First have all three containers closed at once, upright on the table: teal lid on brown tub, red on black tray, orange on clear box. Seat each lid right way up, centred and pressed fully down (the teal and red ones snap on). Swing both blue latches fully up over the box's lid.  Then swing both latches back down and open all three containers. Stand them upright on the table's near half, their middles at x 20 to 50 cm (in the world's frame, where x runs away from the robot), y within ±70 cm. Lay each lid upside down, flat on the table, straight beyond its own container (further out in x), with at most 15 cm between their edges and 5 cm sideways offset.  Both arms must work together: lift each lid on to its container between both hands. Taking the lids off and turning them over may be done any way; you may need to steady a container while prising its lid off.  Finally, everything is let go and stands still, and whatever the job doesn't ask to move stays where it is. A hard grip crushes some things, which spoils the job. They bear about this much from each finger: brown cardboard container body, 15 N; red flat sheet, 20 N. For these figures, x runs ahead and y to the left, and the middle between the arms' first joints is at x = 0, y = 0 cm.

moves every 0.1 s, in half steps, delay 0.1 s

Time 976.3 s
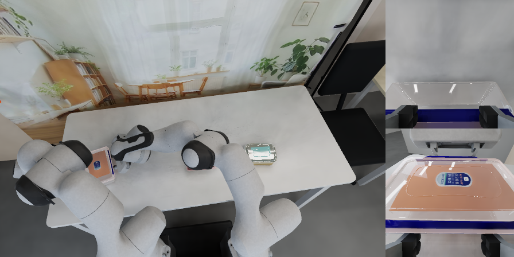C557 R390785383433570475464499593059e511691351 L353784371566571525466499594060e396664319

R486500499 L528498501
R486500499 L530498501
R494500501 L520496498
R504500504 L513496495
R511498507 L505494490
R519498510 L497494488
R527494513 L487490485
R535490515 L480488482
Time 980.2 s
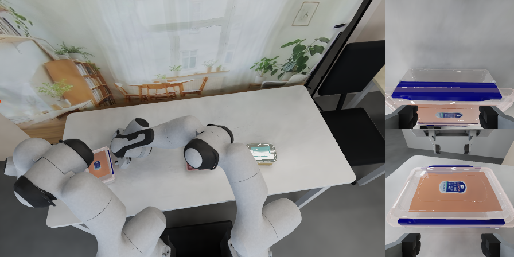C557 R395775385438575476464500593059e514680348 L351774369563574524464500593060e401657316

hold
hold
hold
hold
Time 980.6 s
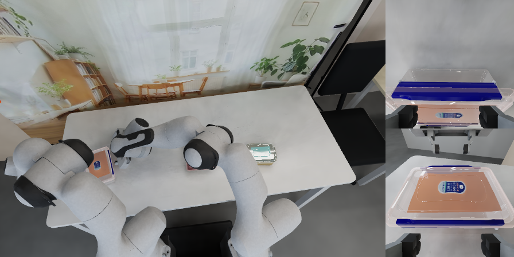C557 R394775385438574476464500593059e513681348 L351774369563574524464500593060e401657317

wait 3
R492498497500500502500 L525498510497500510500
R480498494498500504500 L554496521492500517500
R482498494 L554496521492500517500
R476500494498500504500 L574490525490498523500
R474502494498500504500 L580484522489496527500
R476502494 L569482511492496525500
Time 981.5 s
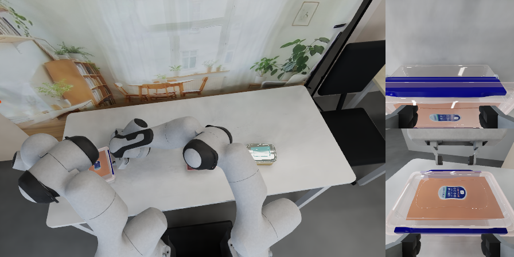C557 R392775384436573475464500593059e513682348 L356776374558579520466501594060e405655318

R473500493497500506500 L568488506492496521500
R473500493 L560496500492494519500
R476500496 L545500494494494516500
R484508496 L533508491495494512500
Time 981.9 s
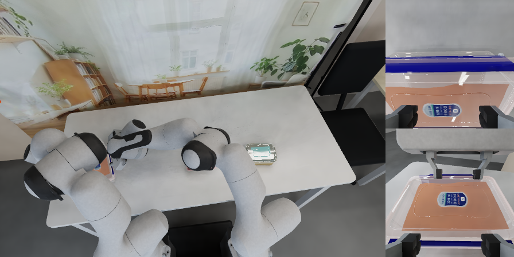C557 R389775383435572475464501593059e511684348 L364775377552584518467500594060e411651319

R490516499 L521512490497494508500
R494514499 L515508489497494506500
R496516502 L511510493499494506500
R496516502 L511514495499494506500
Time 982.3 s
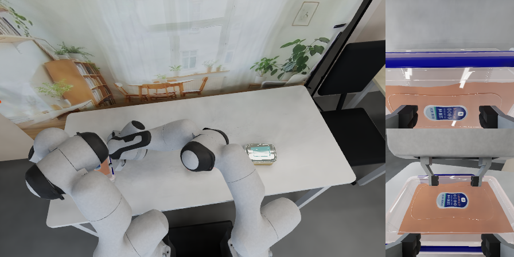C557 R387777383435571474464501593059e510686348 L366777376550585517467501594060e412651319

R496516502 L508518497499494506500
R496516500 L508522497499494506500
R496518502 L508524499500494504500
R496518502 L508526499502494504500
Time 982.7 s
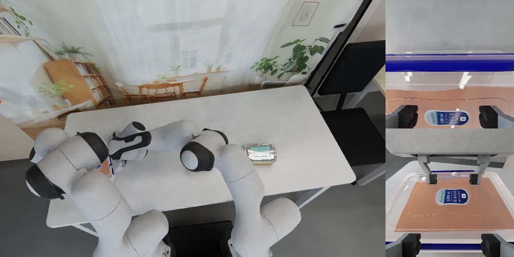C557 R387779383435571474464502593059e510688349 L367779376549586516466501594060e412651319

R496512502 L508522501502494504500
R496512502 L508522501502494504500
R496512502 L508522499502494504500
R496512500 L508522499502494504500
R498512500 L510522499502494504500
R498512500 L510522499502494504500
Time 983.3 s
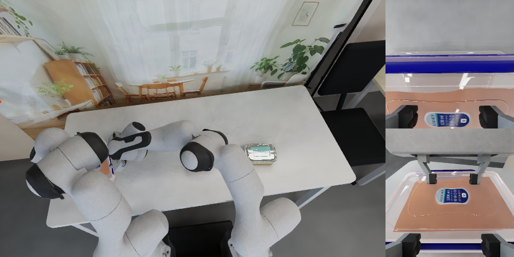C557 R387779383434571474464502593059e510688349 L366779376548586516466501594060e412651319

R498512500 L510522499
R498512498 L510522497
R500512498 L510522497
R500512498 L510522497
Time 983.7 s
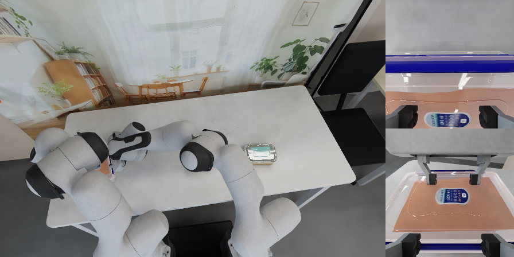C557 R387779383434571474464501593059e510689349 L366779376548586517465501594060e412651319

R504512500 L510522497
R510512505 L510520497
R513512507 L510520497
R519514512 L510522497
R523516514 L510520497
R529520515 L511522495
R531526513 L511522495
R533532513 L513522493
